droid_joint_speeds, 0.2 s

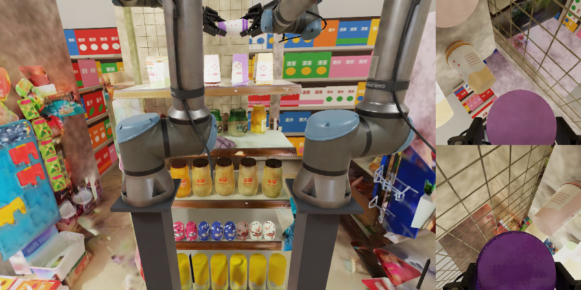R joints -76 -90 -106 -14 141 104, 535 -44 235, 35 88 -33, -66 -1 -75, 76. L joints -72 -81 -99 -84 23 -53, 533 26 235, 35 -85 -39, 77 2 64, 73. Camera -565 2 112, 93 6 -36, 5 -100 -3

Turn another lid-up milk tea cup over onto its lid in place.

[0.00, 0.00, 0.00, 0.00, 0.01, 0.00, 0.59, 0.00, -0.01, 0.03, -0.09, 0.00, 0.08, 0.64]
